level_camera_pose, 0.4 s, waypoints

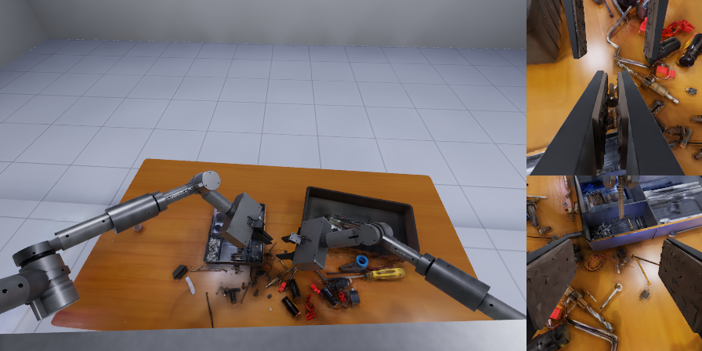R 61 781 373, -67 71 22, 31 0 95, 55. L 7 761 392, 67 71 -21, -30 0 -95, 5. Base. Camera 896, -1 75 66, 100 1 0
R515695343433571522531500595055 L502690348567571479470500405005 B500500500

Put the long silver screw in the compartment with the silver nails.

R519691343433571522532501595078 L499691349564575483475500403000
